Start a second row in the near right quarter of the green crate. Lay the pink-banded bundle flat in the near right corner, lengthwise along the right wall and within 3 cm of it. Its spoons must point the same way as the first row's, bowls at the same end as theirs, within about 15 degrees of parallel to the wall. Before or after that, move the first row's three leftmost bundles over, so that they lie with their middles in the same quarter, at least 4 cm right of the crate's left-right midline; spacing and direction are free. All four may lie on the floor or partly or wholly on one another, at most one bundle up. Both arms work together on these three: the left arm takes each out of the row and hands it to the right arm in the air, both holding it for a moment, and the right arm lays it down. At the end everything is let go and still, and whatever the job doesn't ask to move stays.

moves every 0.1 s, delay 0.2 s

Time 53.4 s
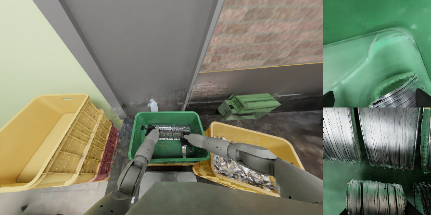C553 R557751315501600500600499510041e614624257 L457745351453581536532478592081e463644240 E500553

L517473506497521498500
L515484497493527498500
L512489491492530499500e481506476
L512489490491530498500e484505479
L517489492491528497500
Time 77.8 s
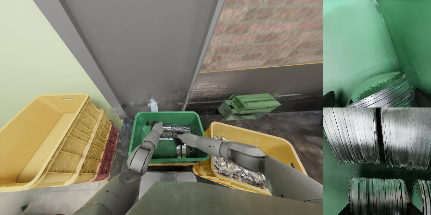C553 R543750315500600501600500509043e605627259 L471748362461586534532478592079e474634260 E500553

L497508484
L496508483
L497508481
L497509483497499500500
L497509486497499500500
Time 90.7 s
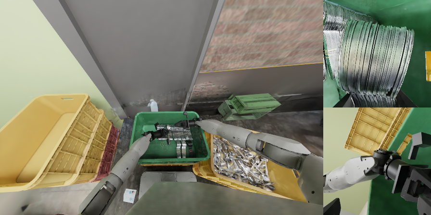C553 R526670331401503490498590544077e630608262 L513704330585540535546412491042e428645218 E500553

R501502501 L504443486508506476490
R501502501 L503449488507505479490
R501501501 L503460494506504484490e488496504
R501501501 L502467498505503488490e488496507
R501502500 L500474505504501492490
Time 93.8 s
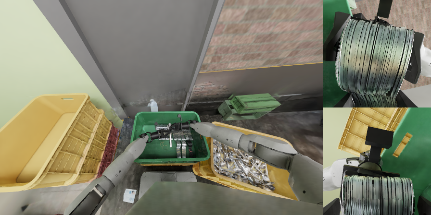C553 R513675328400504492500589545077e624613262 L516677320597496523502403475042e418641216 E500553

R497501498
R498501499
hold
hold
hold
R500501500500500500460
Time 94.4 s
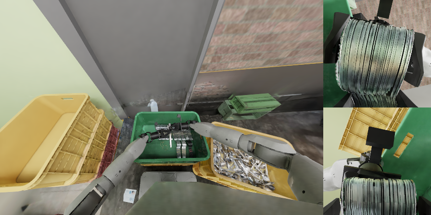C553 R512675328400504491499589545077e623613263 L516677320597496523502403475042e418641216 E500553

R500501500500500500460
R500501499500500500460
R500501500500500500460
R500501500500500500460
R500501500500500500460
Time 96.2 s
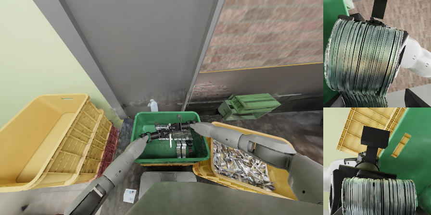C553 R512676328400505492501589546049e624613262 L516675320597494523500403475060e418641216 E500553

R505500500 L493504498
R511500501 L487504497
R510510502500501495490 L475501493
R508522504499504488490 L463500491
R499537506498506479490 L470493492
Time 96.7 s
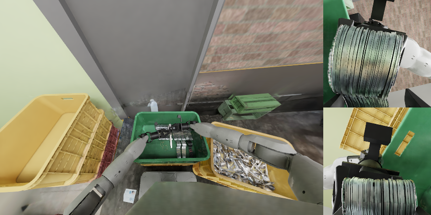C553 R513677327401504491500589545049e624613262 L515674319597493523499403474060e416641215 E500553

R487538506498507477490 L485489491498500504500
R482537507498507475490 L498491489497501502500
R480535505497507475490 L503497488497502501500e486494499
R487534503497507474490 L501506492498502503500e486493503
R493533502497507473490 L496511494499501504500
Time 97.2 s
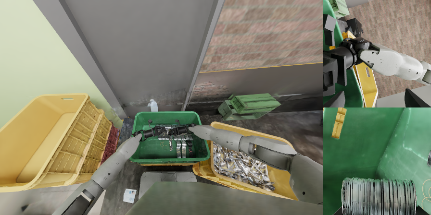C553 R515702326413549500545581537049e624614261 L506663320596491525498404472060e408637213 E500553

R501530499497507473490 L494509500499500503500
R505528497497507472490 L498511497499501503500
R508522494496507472490 L500512495498501503500e492497503
R510518493497507471490 L499511495498501503500e491496503
R512512492497507472490 L496508498
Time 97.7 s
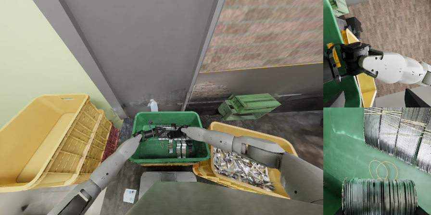C553 R519722324451587504585547523049e617617263 L506663318597492524498404473060e406636213 E500553

R514508492497507472490 L497505500
R511511493498506478490 L501504499
R507516495499504483490 L502503498
R504523497500502490490 L501502499
R502527497500501495490 Le493497505
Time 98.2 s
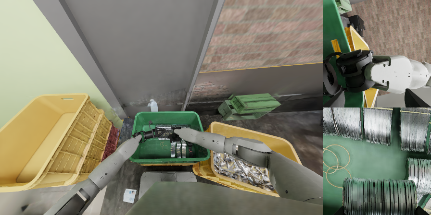C553 R527730317494600500599506511049e609622264 L506665318597494524500403474060e404635214 E500553

R502521501 Le493496505
R503513503 L498500501
R502504507 L498500502
R501499510 L501502499
R502497509 L502502498
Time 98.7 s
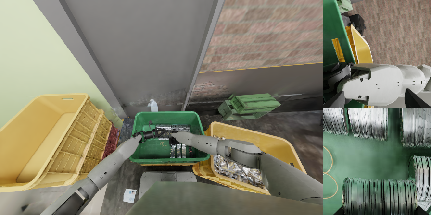C553 R528741313499600498600501510049e602626263 L505665318597495523501403474060e402634215 E500553

R502497509
R502497509
R502497509
R501497508
R501498507
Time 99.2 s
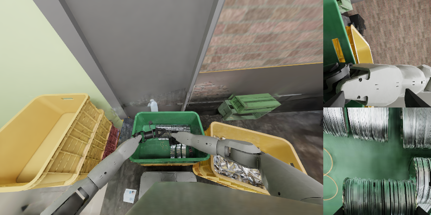C553 R528741313500600499600500510049e602626263 L506665317597495523501403474060e402634215 E500553

R500499505
hold
hold
hold
hold
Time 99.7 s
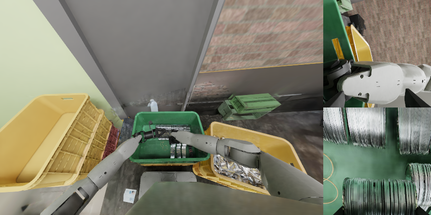C553 R528740315500600500600500509049e601626264 L506665317597495523501403474060e402634215 E500553

hold
R501508499500498500490
R501514499500496500490
R500519498500495500490
R499520498500495500490
R498516499500497500490
R498512499
R499510498e493508493
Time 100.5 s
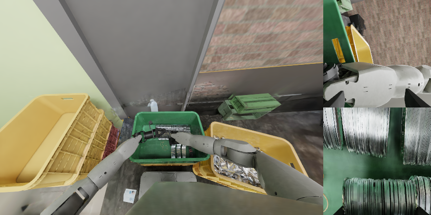C553 R528747316501600501599499515049e598627264 L506665317597495523501403474060e402634215 E500553

R500510497e494509492
R500509493
R500506492
R499503496
R500502498
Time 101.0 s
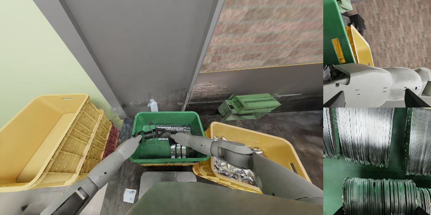C553 R528750316501600501599499516049e595629263 L506665317597495523501403474060e402634215 E500553

R500502498
R500502498
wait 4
R500501500500500500514
R500501500500500500512
R500501500500500500511
R501502499
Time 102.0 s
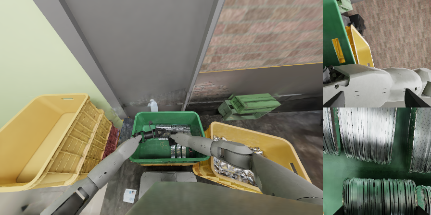C553 R528750316500600500599500516054e595629262 L506665317597495523501403474060e402634215 E500553

R503504498
R503503498
R502503498
R502503499
R502502500
R501495500
R501489500
R500477499
R503468501
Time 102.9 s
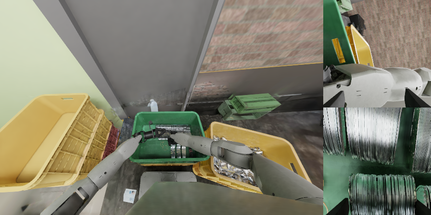C553 R527749315500600501599500517060e596629263 L506665317597495523501403474060e402634215 E500553

R507462503
R511461504501502501500
R520456501502505500500
R527452498503506500500e546474501
R528453497504506501500e546471502
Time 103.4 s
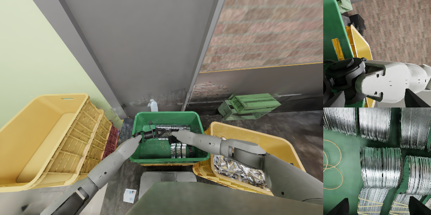C553 R528731315500600501599500515060e607624262 L506665317597495523501403474060e402634215 E500553

R530454503504506500500
R524462504503506500500
R517471500502504500500
R512481501502502499500
R507484506
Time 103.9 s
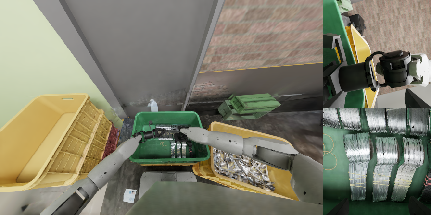C553 R539710312499600505600501504060e626612262 L506665317597495523501403474060e402634215 E500553

R504490507
R502496503
R503502499
R502503497
R501502498
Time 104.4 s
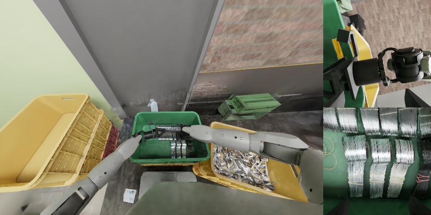C553 R541705314499600508600500503060e629605266 L506665317597495523501403474060e402634215 E500553

R501502499
R501502499
hold
hold
hold
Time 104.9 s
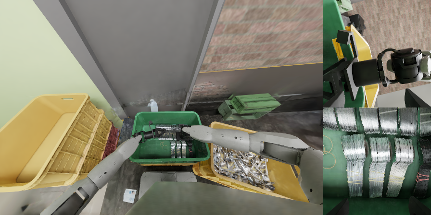C553 R541705314499600507600500503060e630605266 L506665317597495523501403474060e402634215 E500553

hold
hold
hold
hold
hold
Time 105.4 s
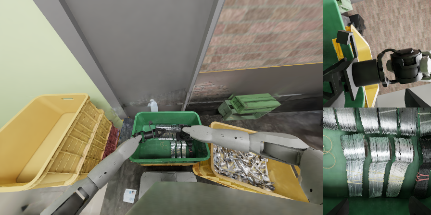C553 R541705314500600507600500503060e630605265 L506665317597495523501403474060e402634215 E500553

hold
hold
hold
hold
hold
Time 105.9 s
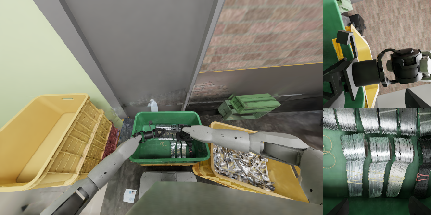C553 R541705314500600507600500503060e630605265 L506665317597495523501403474060e402634215 E500553

done
